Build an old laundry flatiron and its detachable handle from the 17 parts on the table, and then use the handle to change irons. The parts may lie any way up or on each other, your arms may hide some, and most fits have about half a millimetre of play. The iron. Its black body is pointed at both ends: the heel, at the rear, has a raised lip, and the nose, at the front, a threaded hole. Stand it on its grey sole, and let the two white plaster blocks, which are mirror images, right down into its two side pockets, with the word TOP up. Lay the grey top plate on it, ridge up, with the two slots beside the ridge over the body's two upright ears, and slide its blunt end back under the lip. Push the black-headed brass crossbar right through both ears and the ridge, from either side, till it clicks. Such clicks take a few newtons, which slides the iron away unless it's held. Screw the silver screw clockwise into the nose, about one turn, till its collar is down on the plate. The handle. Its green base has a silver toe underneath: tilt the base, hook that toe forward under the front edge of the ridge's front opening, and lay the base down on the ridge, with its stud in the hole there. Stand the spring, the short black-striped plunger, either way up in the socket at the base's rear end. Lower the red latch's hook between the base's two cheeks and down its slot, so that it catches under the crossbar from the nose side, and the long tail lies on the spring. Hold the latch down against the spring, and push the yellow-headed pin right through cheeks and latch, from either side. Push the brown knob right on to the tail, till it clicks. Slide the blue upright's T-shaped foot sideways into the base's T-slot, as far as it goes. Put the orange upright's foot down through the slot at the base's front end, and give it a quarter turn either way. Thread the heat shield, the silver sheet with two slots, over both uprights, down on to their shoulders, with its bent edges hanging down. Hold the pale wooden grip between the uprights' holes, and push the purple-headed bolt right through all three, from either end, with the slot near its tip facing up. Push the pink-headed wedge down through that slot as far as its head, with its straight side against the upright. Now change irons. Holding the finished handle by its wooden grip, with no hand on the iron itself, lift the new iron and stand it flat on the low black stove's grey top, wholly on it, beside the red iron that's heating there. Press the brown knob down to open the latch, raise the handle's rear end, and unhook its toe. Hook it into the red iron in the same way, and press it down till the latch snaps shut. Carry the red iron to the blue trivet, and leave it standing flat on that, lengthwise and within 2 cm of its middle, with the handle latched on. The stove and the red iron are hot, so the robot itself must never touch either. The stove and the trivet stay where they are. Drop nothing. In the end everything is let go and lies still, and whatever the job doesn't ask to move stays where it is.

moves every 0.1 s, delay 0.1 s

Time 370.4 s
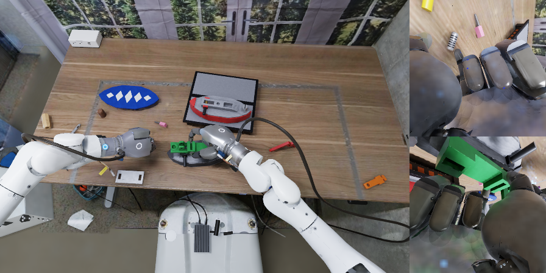C565 R488690333445583497506500400034e590652230 L441699339477578558593500538040e381621239

R505504500500500496490
R501505500501500493490
R498505499501500490490
R498506499500500488490
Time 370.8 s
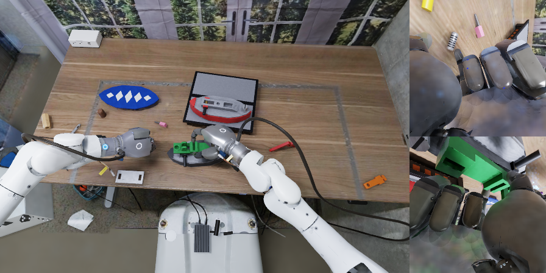C565 R490692333451587498505501400034e591651231 L441699339477578558593500538040e381621239

R498505499500500490490
R498504499500500492490
R498502499500500496490
hold
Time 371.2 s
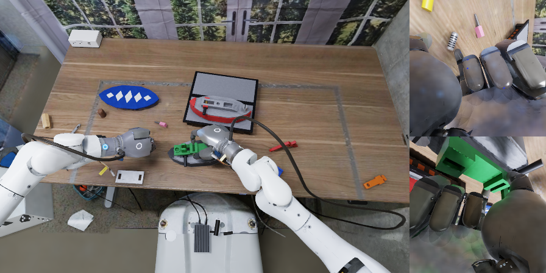C565 R490694333463593499505501400034e589652234 L441699339477578558593500538040e381621239

hold
hold
R500501499500500500520
R500501499500500500520
R500501499500500500515
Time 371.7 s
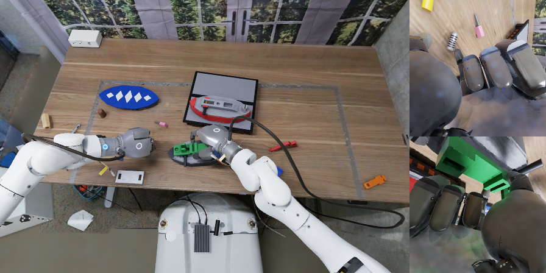C565 R490694333463593499506501400040e589652234 L441699339477578558593500538040e381621239

hold
hold
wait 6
R501494501 L506502501
R502487501 L511504501
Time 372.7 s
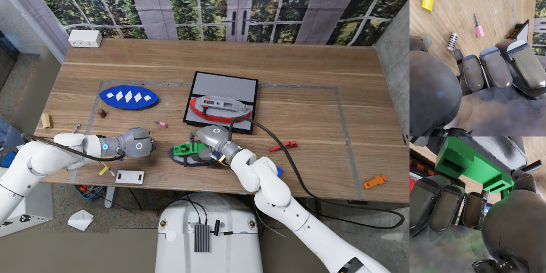C565 R490694333463593499506501400048e589652234 L441699339477578558593500538040e381621239

R504479501 L519506500
R505475502 L523506500
R504477503 L521505499
R503481503 L516503500
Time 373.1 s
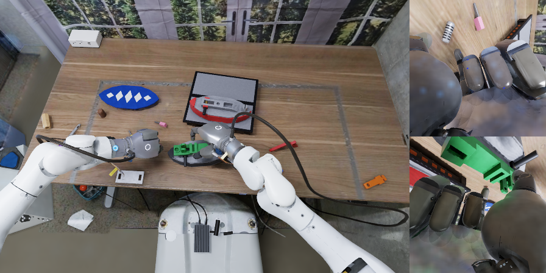C565 R491687332464593498506500400048e591651235 L448702339477578557593500538040e384625241

R502489502 L509501500
R501495502 L504500500
R501498502
R501498502
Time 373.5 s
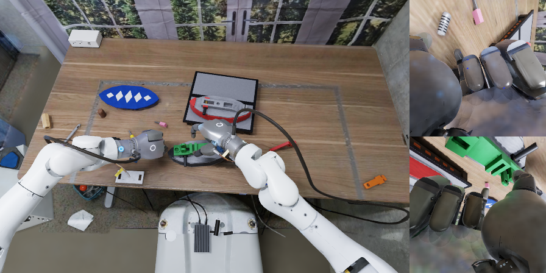C565 R491683333463593499506501400048e591650235 L451703339477578558593500538040e385627241

R501499501
hold
hold
hold
L500506506500499500489
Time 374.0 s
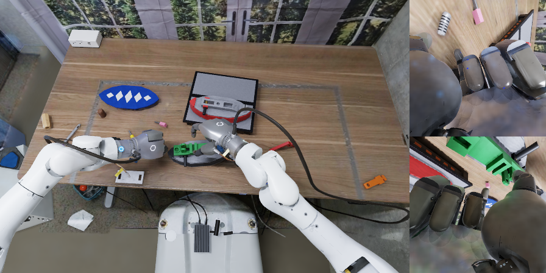C565 R492683333463593499506501400048e591650235 L451703339477578558593500538040e385627242

L499513512499497500489
L499515511499497499500
L498515509500497500500
L498514506500498500492
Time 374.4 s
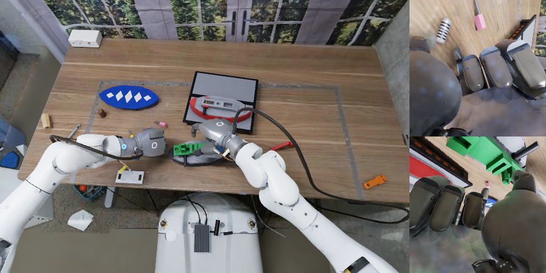C565 R492683333463593499506501400048e591650235 L450707343475578557591500540030e387630243

L499514504499500500492
L499508502
L500502501
L499502499500499500478
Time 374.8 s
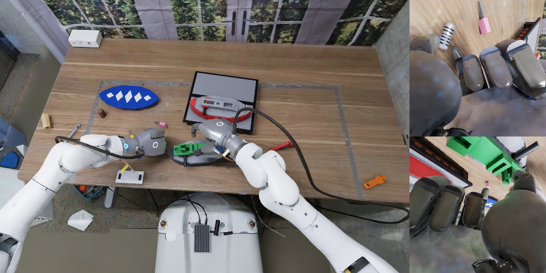C565 R492683333463593499506501400048e591650235 L450711344475579556591500541022e389632245

L499502499500499500478
L500501499500500499492
L500501499500500500492
L499501499500500500492
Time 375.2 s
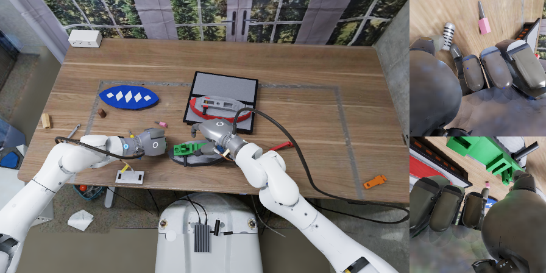C565 R492683333463593499506501400048e591650235 L450711345475579557591499541011e389632244

hold
hold
hold
hold
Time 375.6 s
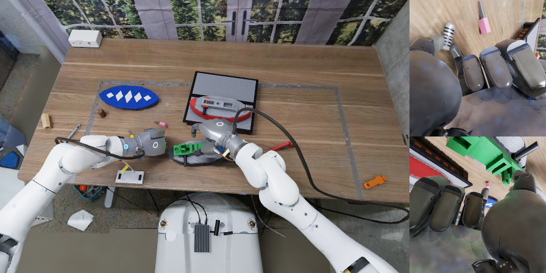C565 R492683333463593499506501400048e592650236 L450711344475579557591499541011e389631244

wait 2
R506492501499500499500 L499491500
R513484501498499498500 L500482500
R524471504497498497500 L509468498498497496492
R531463506497498496500 L518460496496494492492
R538454509498498495496 L523462494493491486492
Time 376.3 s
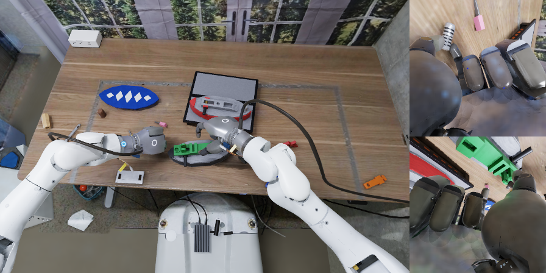C565 R498677331466594492508494400048e596647238 L452703342476582552590498544011e388630244

R541450508497498495500 L527467491490488482492
R548453509498498495500 L523475492489486480492
R551457509498498494500 L518479495489486480492
R557467508499498494500 L513484497489485480492
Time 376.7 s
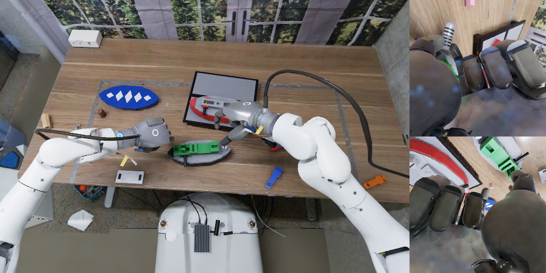C565 R514661332473595483512486402047e605638243 L462691338491593536578484560011e389633241

R560473508500497495500 L512486497489485479492
R565488505499498495500e527469483 L511488496488485479492
R566497504500499496500e524470478 L510489496488486480492
R565510504501499496496 L509490497488486479492
